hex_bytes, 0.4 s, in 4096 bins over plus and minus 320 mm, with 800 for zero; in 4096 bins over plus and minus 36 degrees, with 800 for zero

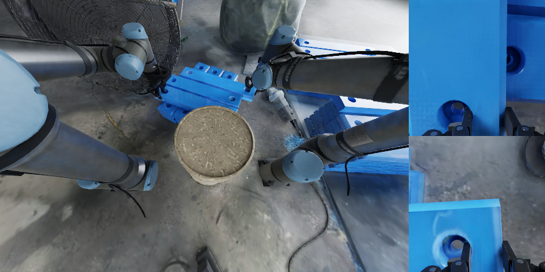R 304 524 541, 7 99 14, 91 -1 -40, 36. L -249 526 510, 0 100 -1, -41 0 -91, 38. Camera 630, 1 91 42, 100 -1 0

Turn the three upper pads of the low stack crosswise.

7CD80E7F77F8803842FFE7F17E17FE807809848FED
